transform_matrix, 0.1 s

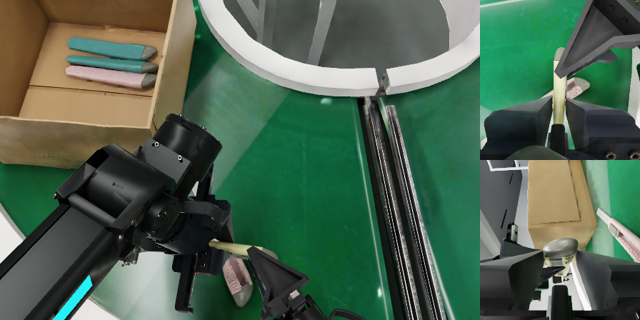R 365 -22 113, 74 66 -8, -10 -2 -100, 34. L 372 19 119, -1 -39 -92, -100 0 1, 13. Camera 266 -15 698, 37 5 -93, 13 -99 0
right matrix: 0.663 -0.098 0.742 0.365 -0.747 -0.015 0.665 -0.022 -0.054 -0.995 -0.083 0.113; gripper: 0.034
left matrix: 0.006 -1.000 -0.010 0.372 -0.921 -0.002 -0.389 0.019 0.388 0.012 -0.921 0.119; gripper: 0.013

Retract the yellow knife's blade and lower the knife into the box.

right matrix: 0.691 -0.087 0.717 0.358 -0.721 -0.010 0.693 -0.015 -0.053 -0.996 -0.070 0.114; gripper: 0.024
left matrix: -0.005 -1.000 -0.015 0.366 -0.913 0.011 -0.407 0.016 0.407 0.012 -0.913 0.120; gripper: 0.000
